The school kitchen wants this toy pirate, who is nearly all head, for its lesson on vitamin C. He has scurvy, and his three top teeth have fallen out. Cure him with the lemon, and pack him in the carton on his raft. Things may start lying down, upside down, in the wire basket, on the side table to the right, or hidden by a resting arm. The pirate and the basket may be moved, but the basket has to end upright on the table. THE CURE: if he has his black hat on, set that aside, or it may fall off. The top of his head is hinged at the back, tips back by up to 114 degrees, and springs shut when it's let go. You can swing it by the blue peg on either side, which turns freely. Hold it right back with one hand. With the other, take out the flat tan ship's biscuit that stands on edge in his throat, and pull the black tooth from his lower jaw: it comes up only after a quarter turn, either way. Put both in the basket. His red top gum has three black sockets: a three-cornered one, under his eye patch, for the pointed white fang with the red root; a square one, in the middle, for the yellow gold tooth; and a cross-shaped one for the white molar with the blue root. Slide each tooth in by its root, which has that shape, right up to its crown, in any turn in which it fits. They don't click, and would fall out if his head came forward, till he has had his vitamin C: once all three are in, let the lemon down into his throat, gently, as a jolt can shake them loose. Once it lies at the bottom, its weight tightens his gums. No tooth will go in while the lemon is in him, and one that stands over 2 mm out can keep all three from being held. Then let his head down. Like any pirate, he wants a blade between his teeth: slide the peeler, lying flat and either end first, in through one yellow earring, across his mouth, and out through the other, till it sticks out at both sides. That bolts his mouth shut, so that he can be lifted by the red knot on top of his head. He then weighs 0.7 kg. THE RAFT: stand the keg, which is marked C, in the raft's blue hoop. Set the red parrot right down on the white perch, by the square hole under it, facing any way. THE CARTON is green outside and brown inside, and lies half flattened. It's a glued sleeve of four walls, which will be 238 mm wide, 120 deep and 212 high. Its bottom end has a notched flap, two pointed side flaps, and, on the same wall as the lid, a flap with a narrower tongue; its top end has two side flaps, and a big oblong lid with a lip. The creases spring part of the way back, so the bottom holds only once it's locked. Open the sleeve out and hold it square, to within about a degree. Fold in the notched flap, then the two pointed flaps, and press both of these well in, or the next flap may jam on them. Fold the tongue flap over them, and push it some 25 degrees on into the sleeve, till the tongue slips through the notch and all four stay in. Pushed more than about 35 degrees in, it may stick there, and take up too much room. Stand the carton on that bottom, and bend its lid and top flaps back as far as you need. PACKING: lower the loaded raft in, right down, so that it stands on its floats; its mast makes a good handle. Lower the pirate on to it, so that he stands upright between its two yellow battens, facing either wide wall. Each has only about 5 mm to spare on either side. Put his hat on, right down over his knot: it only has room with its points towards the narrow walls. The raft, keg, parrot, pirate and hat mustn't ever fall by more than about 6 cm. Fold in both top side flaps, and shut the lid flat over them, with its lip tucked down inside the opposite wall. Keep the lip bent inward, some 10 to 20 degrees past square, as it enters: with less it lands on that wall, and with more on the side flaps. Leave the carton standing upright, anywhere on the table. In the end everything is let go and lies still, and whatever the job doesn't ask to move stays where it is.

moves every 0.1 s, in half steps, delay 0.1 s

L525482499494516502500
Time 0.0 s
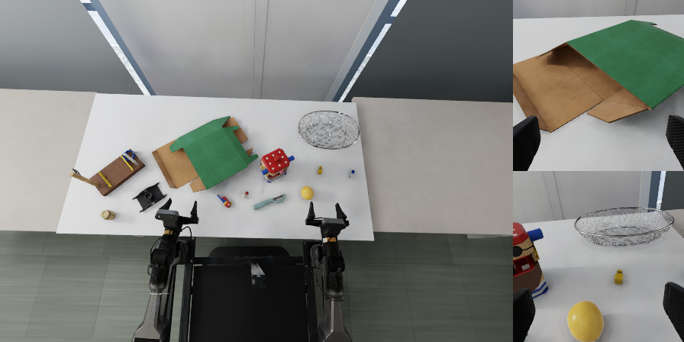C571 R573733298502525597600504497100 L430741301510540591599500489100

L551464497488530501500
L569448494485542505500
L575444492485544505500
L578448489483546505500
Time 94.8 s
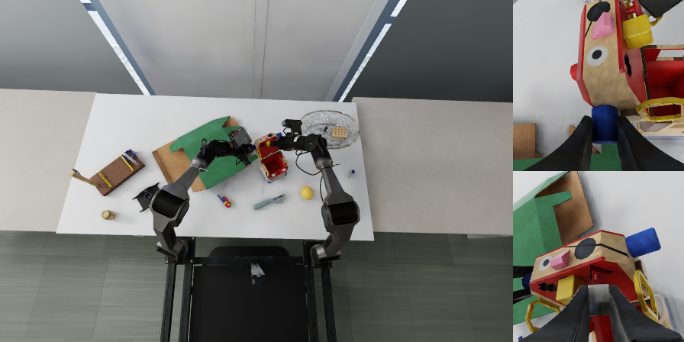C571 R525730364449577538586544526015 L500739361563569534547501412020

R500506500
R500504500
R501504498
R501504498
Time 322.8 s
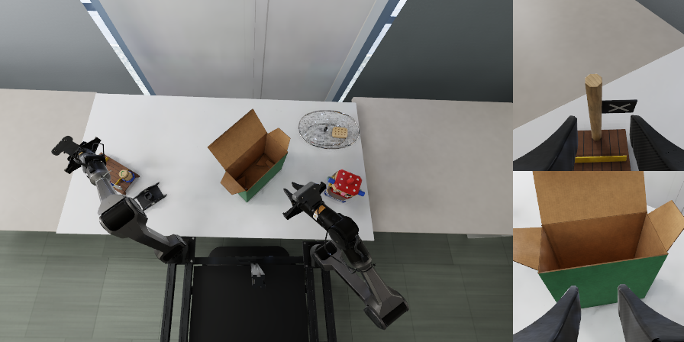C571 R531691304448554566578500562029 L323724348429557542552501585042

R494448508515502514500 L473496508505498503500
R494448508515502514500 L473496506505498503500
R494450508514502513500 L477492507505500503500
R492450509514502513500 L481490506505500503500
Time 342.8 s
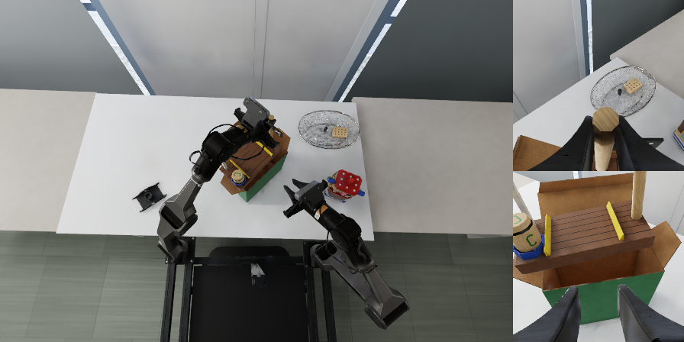C571 R530685305446548570579500561030 L515663352561549562571500430017

L526512509
L526510509
L526512509
L523510506
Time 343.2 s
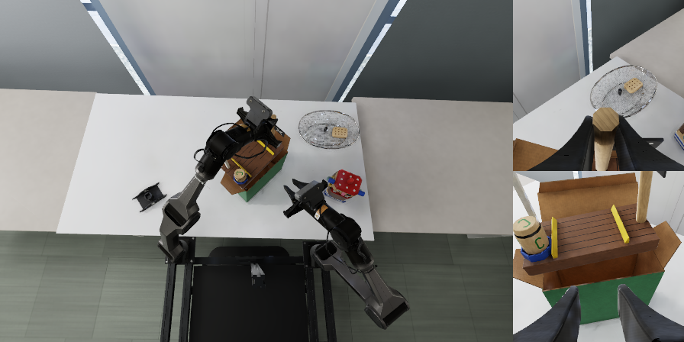C571 R530685305446548570579500561030 L517665353561549562571500430017

L520506503
L516502499
L516500497
L516502497
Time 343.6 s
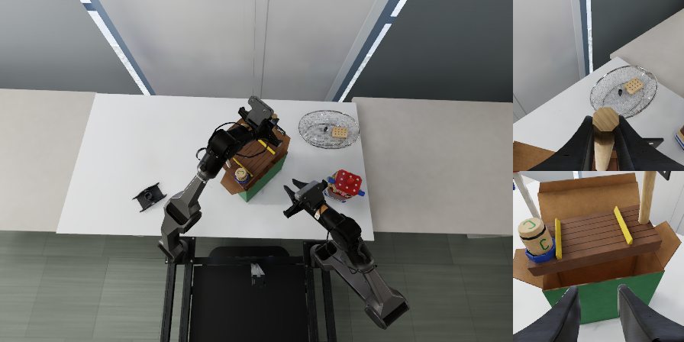C571 R530685305446548570579500561030 L517665354561549562571500430017

L516504497
L514506498
L514504498
L514504498
L514506498
L514506498
L514506498
L514506498
L514506498
L521518502498504501490
L527526507497504503490
L530532510497504503490
L525528505
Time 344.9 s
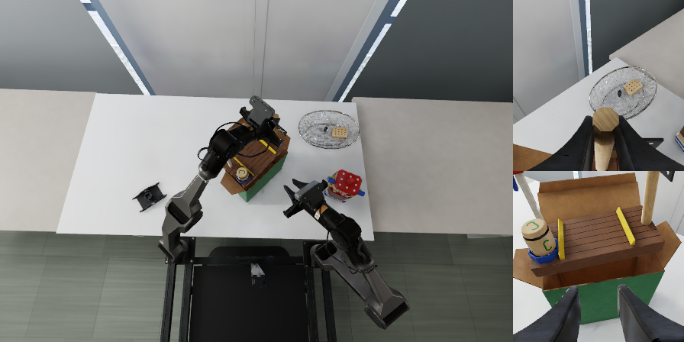C571 R530685305446548570579500561030 L519667355561549562571500430017

L520524504
L518520505499502502490
L520520504
L521524506497502503490
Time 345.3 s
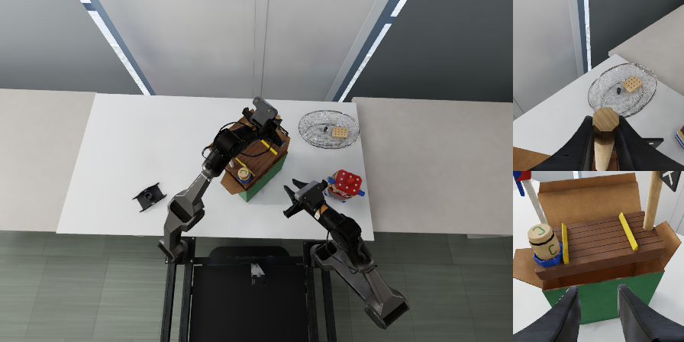C571 R530685305446548570579500561030 L521670356561551561571500429017

L521524506
L518522505
L515518502
L513514500
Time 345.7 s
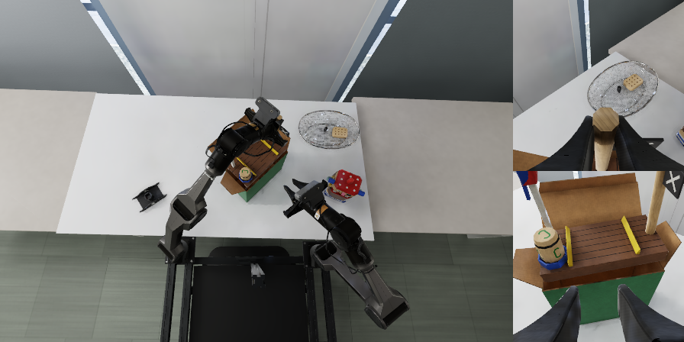C571 R530685305446548570579500561030 L522672356560552561571500429017

L513512500
L513512500
L513512500
L513512500
L513510500
L513510500
L512510499
L510508499
L510508499
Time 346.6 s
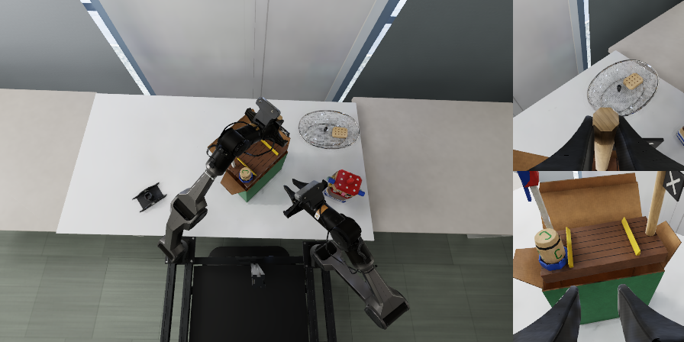C571 R530685305446548570579500561030 L522672357560552560571500429017

L510508499
L510508499
L510506499
L510504497
L510506497
L508506500
L508506500
L506502500
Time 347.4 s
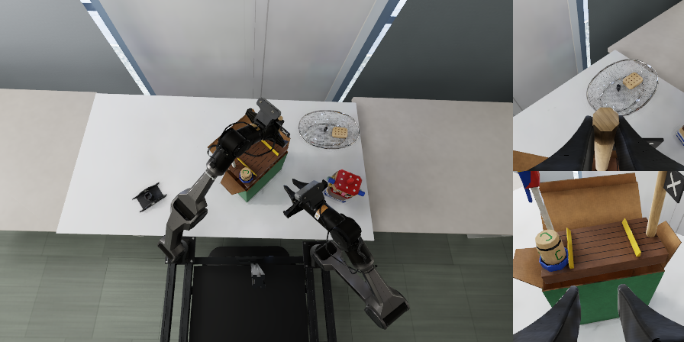C571 R530685305446548570579500561030 L523673357560552560571500429017

L506504500
L506504500
L506504500
L506504500
L506504500
L506504500
L506504500
L506504500
L506504498
L509510502499502502490
L511518503497502505490
L512526505495502506490
L509532503496502507490
L507536502495502506490
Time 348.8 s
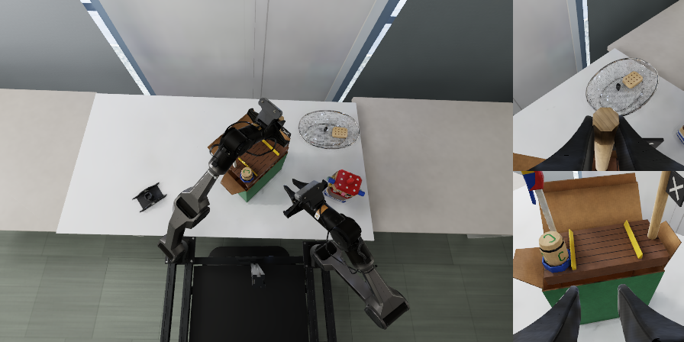C571 R530685305446548570579500561030 L524675358560554559570500429017

L507538502
L507546502
L506548500501500502490
L504558499
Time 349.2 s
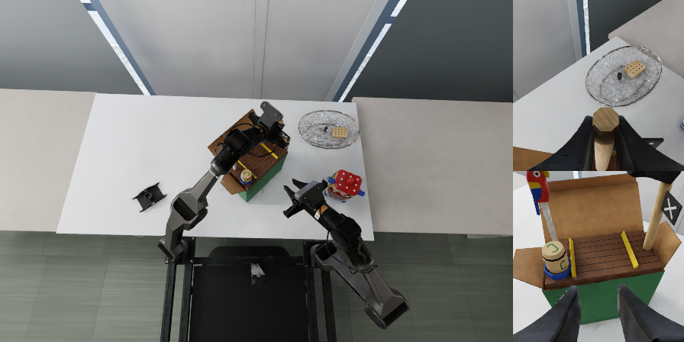C571 R530685305446548570579500561030 L524685358558558558571500429017

L504568499
L504554499
L504556499
L501560498505502496490
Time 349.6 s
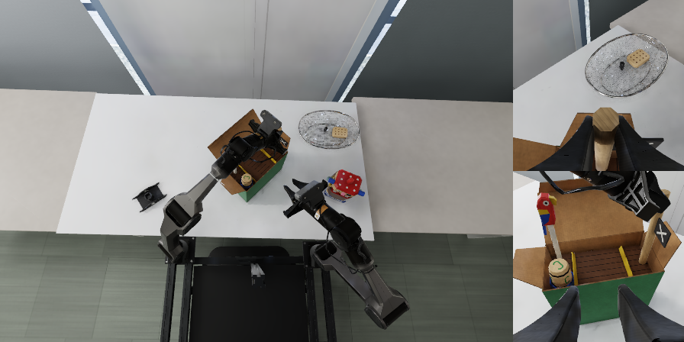C571 R530685305446548570579500561030 L524697358557559558571500430017

L501548498505502496490
L504556499
L504560499
L503548497
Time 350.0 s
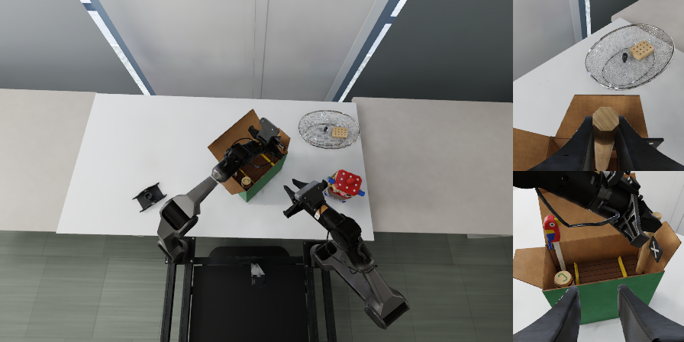C571 R530685305446548570579500561030 L524708358557557558571501430017

L503552497
L503552497
L504552499
L504532499
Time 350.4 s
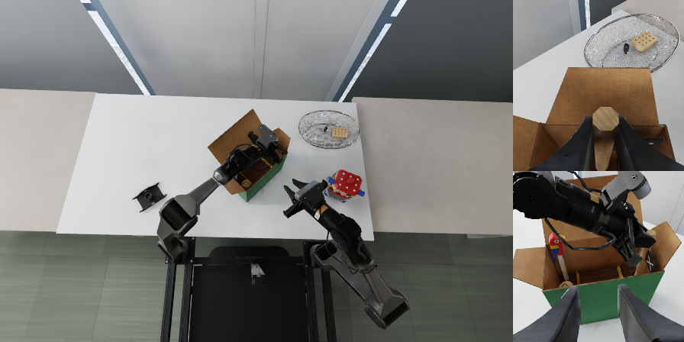C571 R530685305446548570579500561030 L524718358558557559571501430017

L504528499
L504530499
L504534499
L504534499
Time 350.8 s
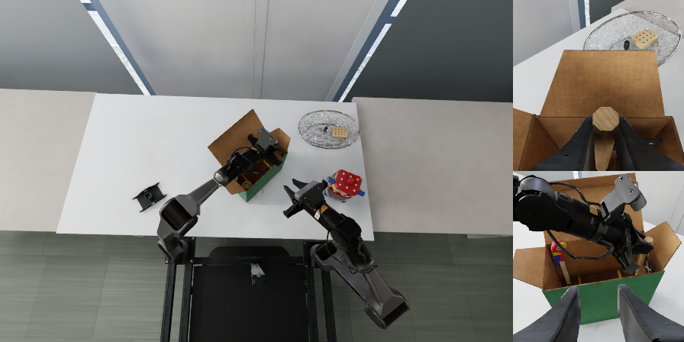C571 R530685305446548570579500561030 L524722358558556559571501429017

L504526499
L504522499
L504522499
L504524499
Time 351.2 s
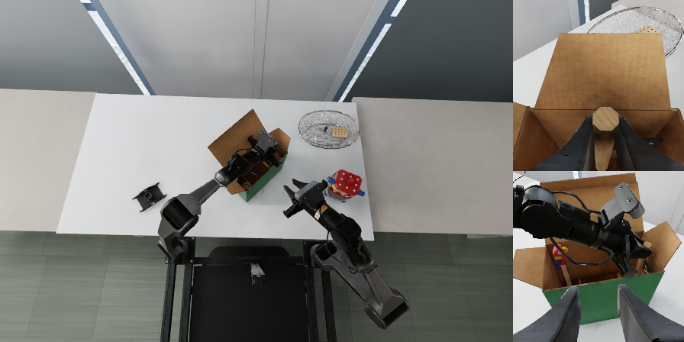C571 R530685305446548570579500561030 L524724358558556559571501429017

L504526499
L504526499
L504518499
L503514497
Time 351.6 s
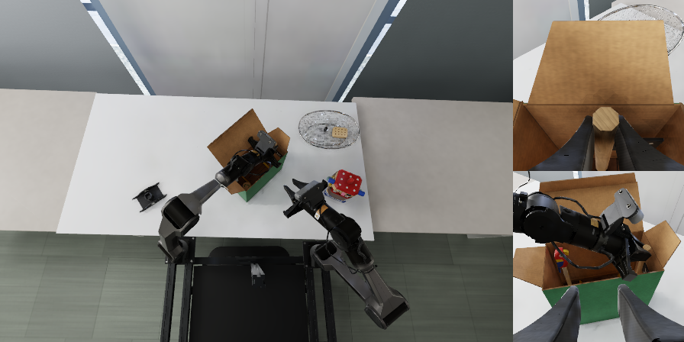C571 R530685305446548570579500561030 L524726358559555559571501429017

L501514498
L501514498
L501512498
L501512498
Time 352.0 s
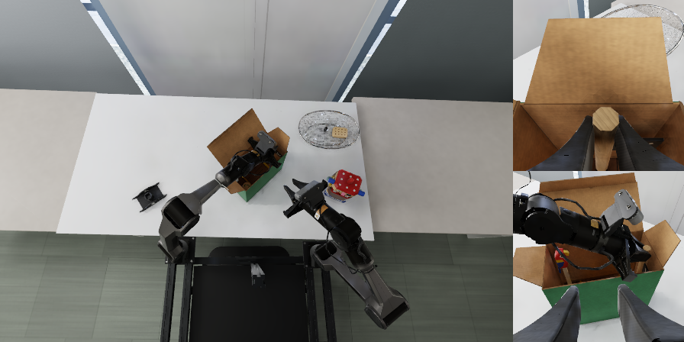C571 R530685305446548570579500561030 L524726358559555559571501429017

L501512498
L501512498
L501512498
L501512498
L501512498
L501510498
L502508499
L502506499
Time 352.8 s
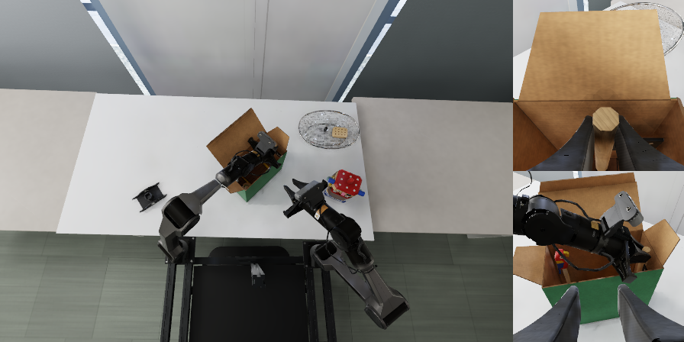C571 R530685305446548570579500561030 L524728358558556559571501429017

hold
hold
hold
L500502500500500500523
L498500501500500500523
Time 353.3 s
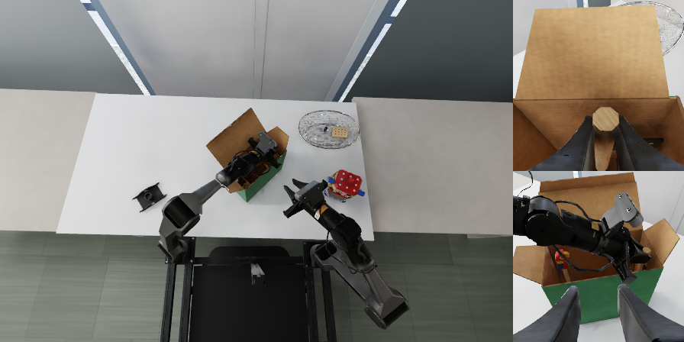C571 R530685305446547570579500561030 L524728358559556559571501429021

L498502501500500500517
L496504501
L496504501
L496504499
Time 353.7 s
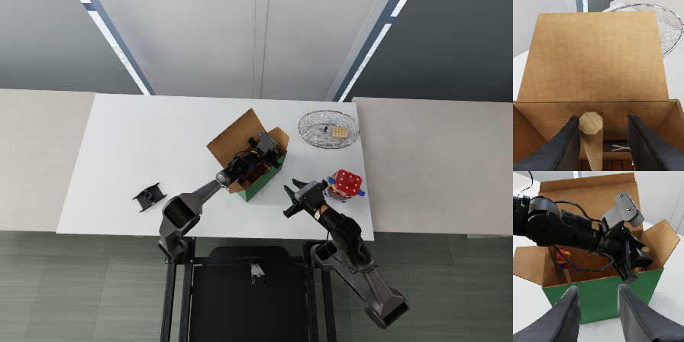C571 R530685305446548570579500561030 L524727358559555559570501429038

L496504499
L496504499
L496504499
L496506499
L496504499
L496504499
L496506499
L496504499
L496504499
R524514516498512501515 L489488493
R546528530498522499515 L483470486
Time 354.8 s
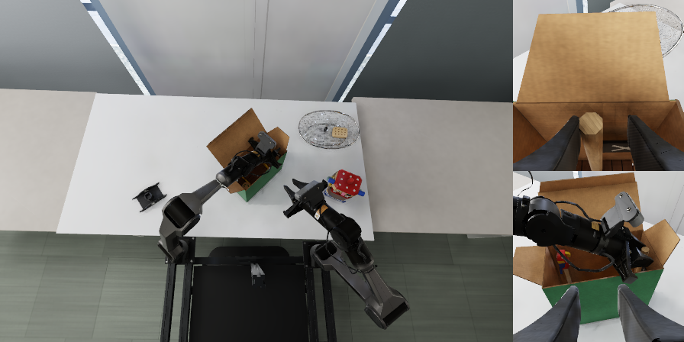C571 R530685305447547570580500560036 L524727358559555559570500429038

R562542540496530499508 L478456482
R545536526496520499500 L481466485
R548534521496520501500 L473466479
R555536523496524501500 L465462473
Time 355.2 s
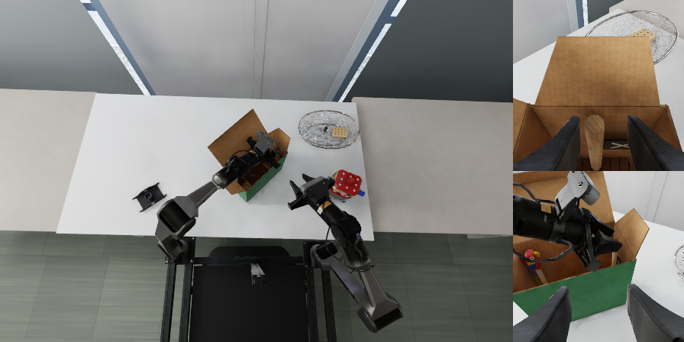C571 R539690311458550576588501548044 L522721355559555559570500429038

R567544528496530501500 L459454466
R547534517496522501500 L468466476
R550534514496522501500 L462470470501498502500
R561538515496526501500 L451474460
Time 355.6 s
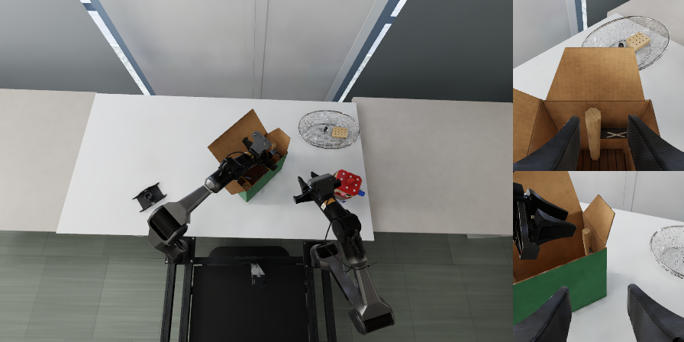C571 R548696316469552580594501535044 L518713350560554559570500429038

R574544518496530499500 L442470451500496500500
R551532510498520501500 L456476465
R552530506498520501500 L456474465
R560536505496524501500 L451474460
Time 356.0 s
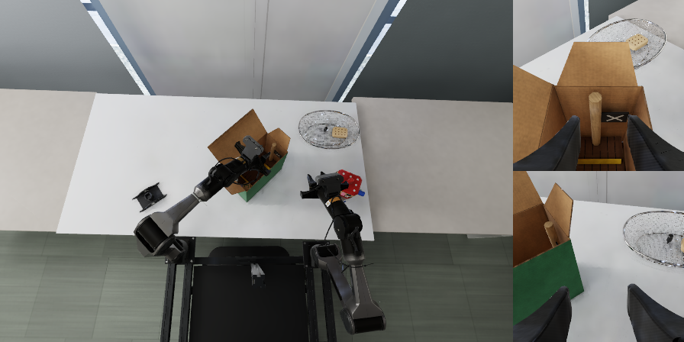C571 R558702318481554582598502521044 L511708344560552560571500429038

R575544505496530501500 L440468451500498500500
R551532502498522501500 L454478466
R552532499498522501500 L454478466
R562536496496526501500 L449476461501498502500
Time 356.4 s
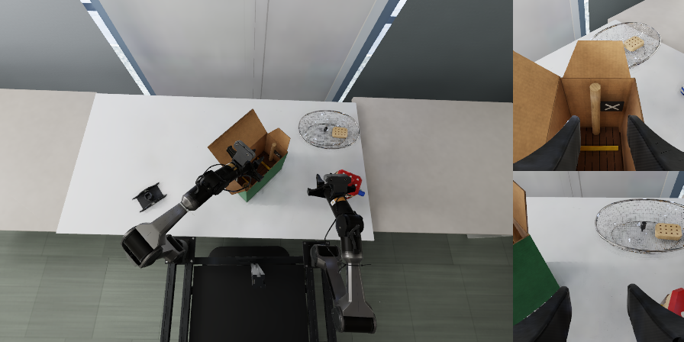C571 R567707320492556583600502508044 L505703337561551561571500429038

R578544496496532499500 L438470454
R555534494496522501500 L453478468
R555534490498522501500 L453480468501496502500
R563538488496526499500 L447480461
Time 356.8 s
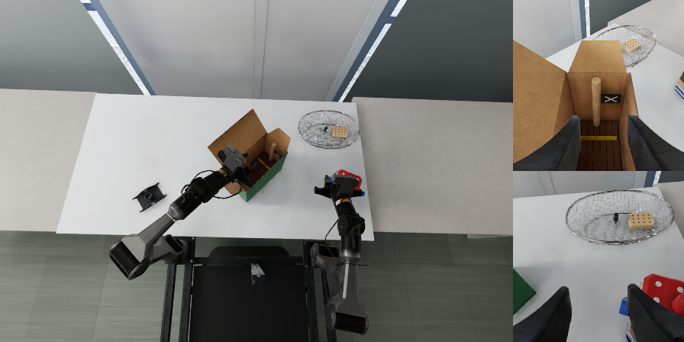C571 R578712319505557582600502493044 L498697330561549562571500430038

R573546485496530499500 L438472452500496500500
R550532487498522501500 L454480466
R554536484496524501500 L454480466
R561540480496526499500 L449480463
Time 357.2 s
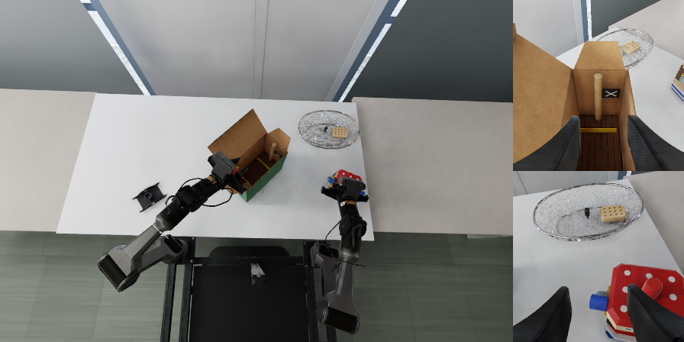C571 R589717317518558580597501477044 L490691323561547563571501430038

R568546476494530500500 L443478456499496502500
R553540480494522500500 L454484466
R537534491496516501500 L460488470
R527530500498510501500 L464492475
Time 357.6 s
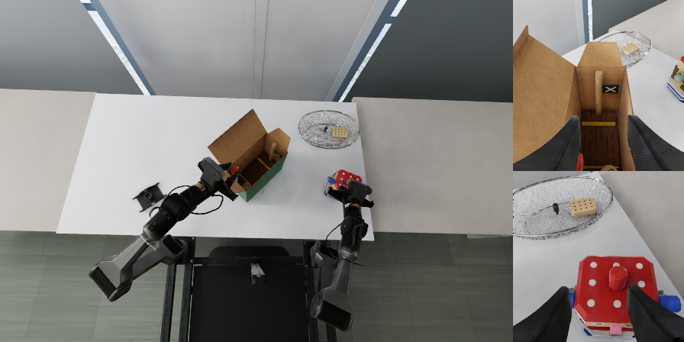C571 R596722315527559576594501466044 L484687318562546564572500430038

R522530504498508501500 L464492477499496502500
R518528503498506501500 L469494480
R515524502 L474494483
R513520500499504502500 L477498486
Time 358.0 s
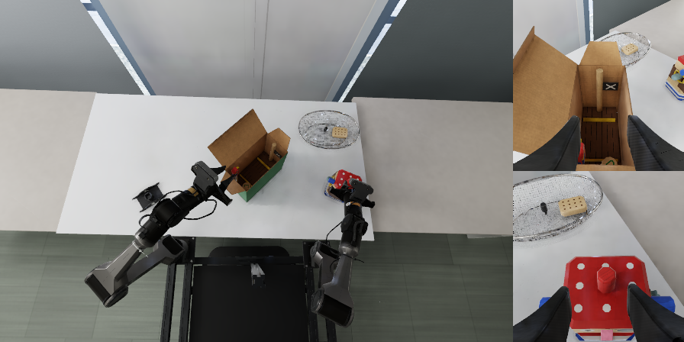C571 R600725316530559575593500463044 L480684314562545564572500431038

R510520499 L478500490
R508520500497504503500 L478498490
R508520500 L478496490
R508518500499504502500 L481494491
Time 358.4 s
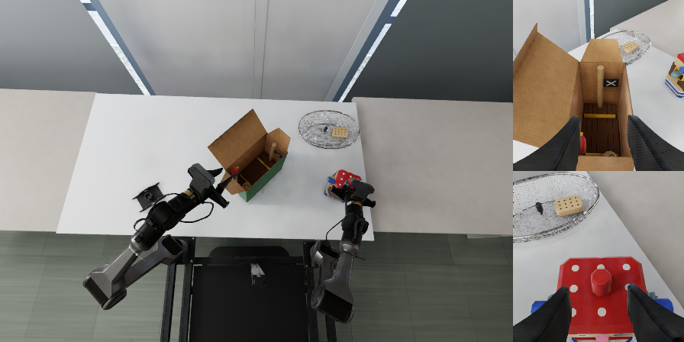C571 R601726317530560574593500462044 L478684312561546564572500431038

R506514498 L486496494
R503512495 L489496497
R501512496 L491496498
R500512494 L493496498
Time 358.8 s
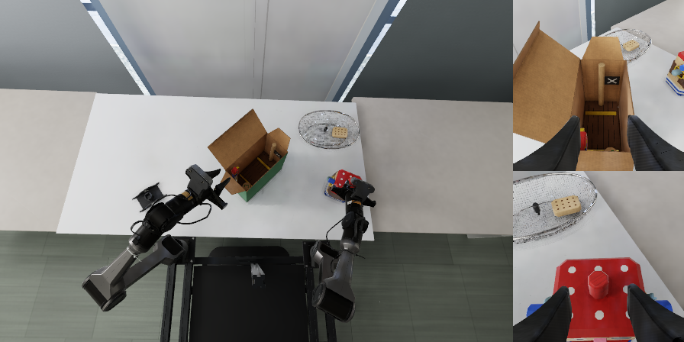C571 R602727317531559574592500462044 L477684311561547564573501431038

R500512494 L493496498
R500512494 L493496498
R500512494 L494496500
R500510494 L494496500
R501510496 L494496500
R501510496 L494498500
R500510494 L494498500
R500510494 L494498500
R501510496 L494498500
R504524507497502503500 L494498500
R509532516 L494498500
R507534517 L495498497
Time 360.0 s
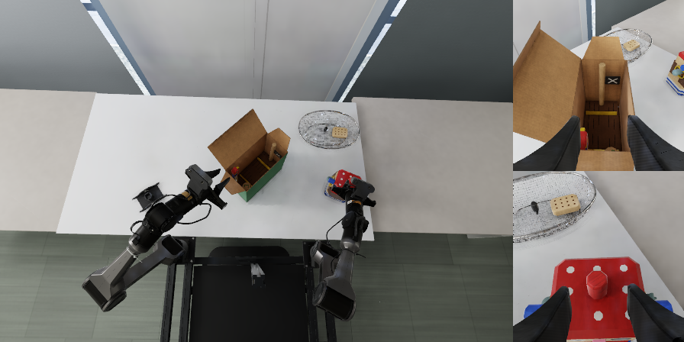C571 R603728319531560573592500461044 L477684312560547565573501431038

R506530515 L496496499
R504528513 L498498499
R503526512
R503522510497502503500
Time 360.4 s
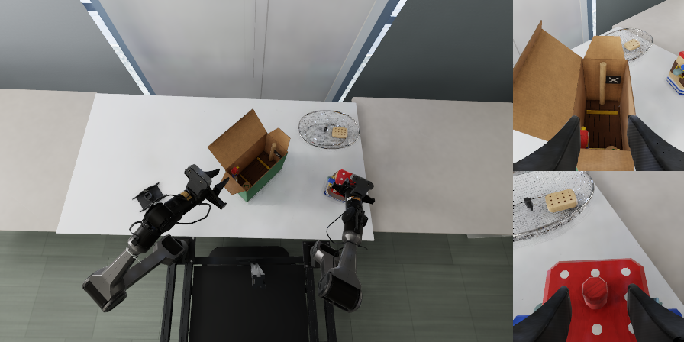C571 R604733322531561573592500460044 L476683311560547565573501432038

R501518504
R501518504
R502514508
R503514510
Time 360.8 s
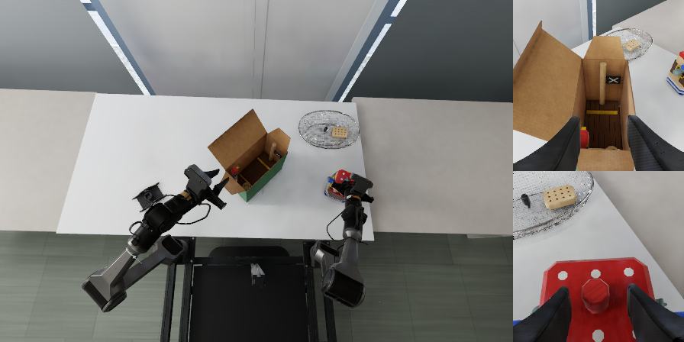C571 R605735323531563571592501460044 L476683311560547565573501432038

R502510508
R501506504500500500460
R500504500500500500460
R500502500500500500470
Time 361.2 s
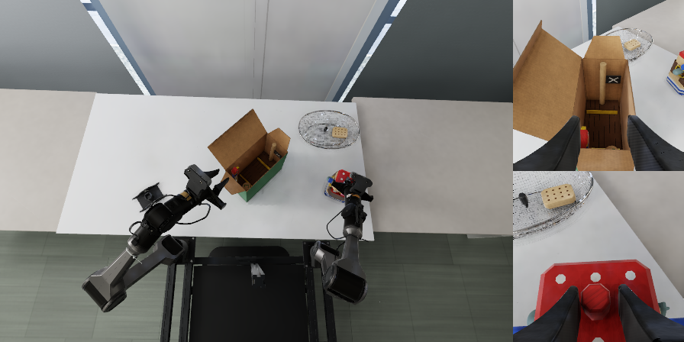C571 R605736324531563571592500461020 L476683311560547565573501432038

R501502498500500500481
R501502498502502501481
R501502498501502502481
hold
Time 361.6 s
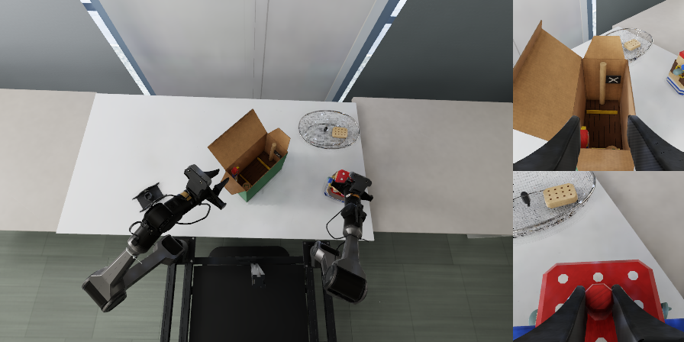C571 R605736324530563572592500461020 L476683311560547565573501432038

hold
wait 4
R502492501495502504490
R503482503489500505490
R504474505483500507490
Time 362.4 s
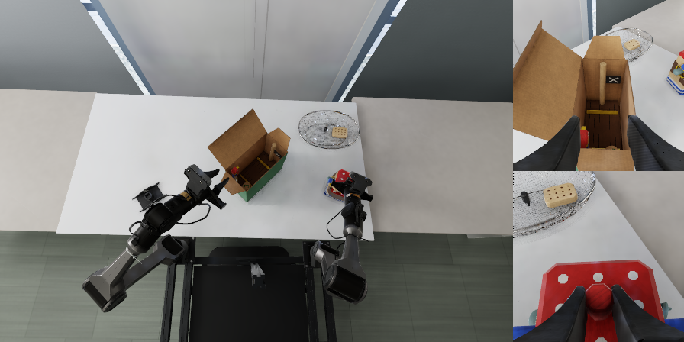C571 R605736325530565570592500461020 L476683311560547565573501432038

R504468507483500507490
R504472505489502505490
R504478505
R504476507
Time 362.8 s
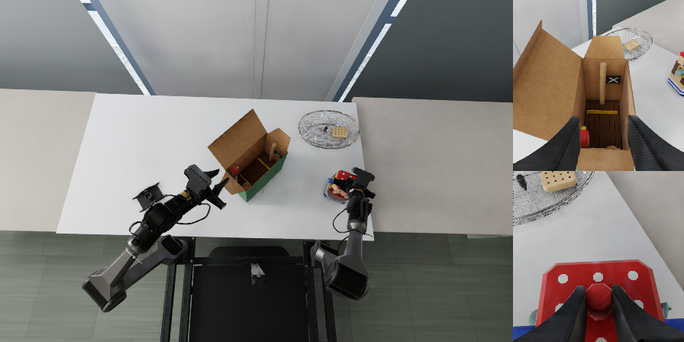C571 R605735324526573563592500461020 L476683311560547565573501432038

R504476507507500496490
R504476507507500496490
R504478507507500496490
R504476507507500496490
R504476507507500496490
R504476507507500496490
R504478507507500496490
R504478507507500496490
R504478507505500496490
R504478507505500496490
R502478508505500496490
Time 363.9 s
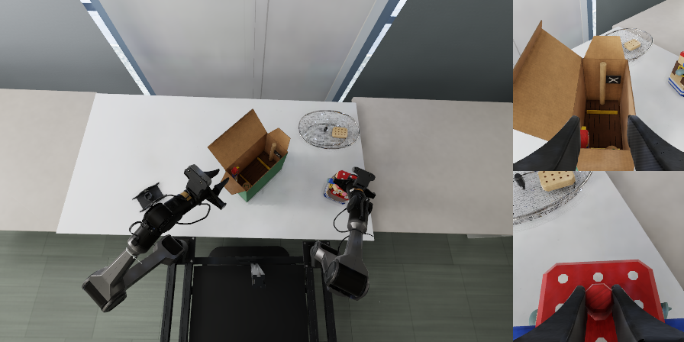C571 R605735324527574562592501460020 L476683311560547565573501432038

R502478508507500496490
R502478508507500496490
R504478507507500496490
R505478509507500496490
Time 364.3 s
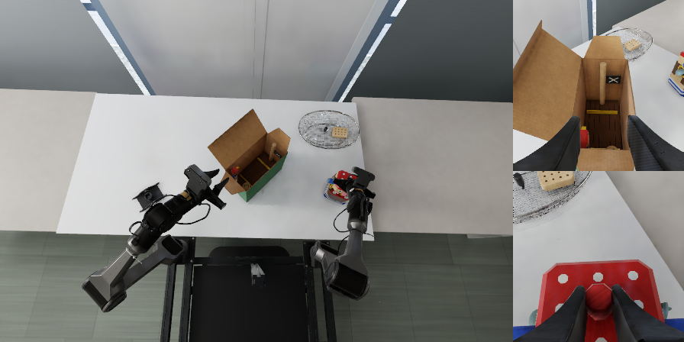C571 R605735324527574562592500460020 L476683311560547565573501432038

R504478507507498496490
R504478507507498496490
R504478507507498496490
R504478507507500496490
R505478509507500496490
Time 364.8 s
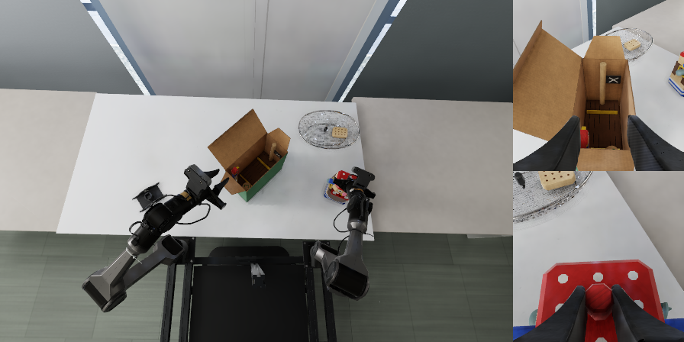C571 R605735324526574562592500461020 L476683311560547565573501432038

R504456507507500496490
R504434507507500496490
R504414507507500496490
R505398511513500494490
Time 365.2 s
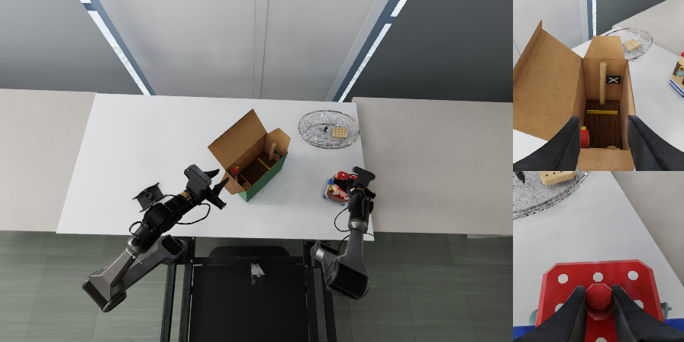C571 R604733323524577558592501461020 L476683311560547565573501432038

R503378516518498490490
R497370520520496490490
R472364525520484490490
R448362530520474490490
